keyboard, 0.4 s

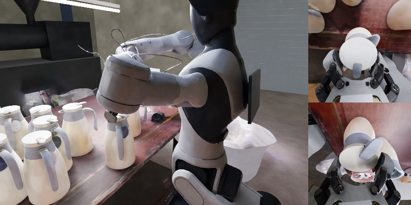R -152 366 1035, -3 100 -4, -77 0 64, 97. L -163 363 766, -28 95 16, 50 0 87, 97. Camera 596, 0 36 93, 100 0 0

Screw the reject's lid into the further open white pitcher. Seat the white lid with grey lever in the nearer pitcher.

R> a1 e4 x41 L> d6 f2 w9 i1 l2 x42
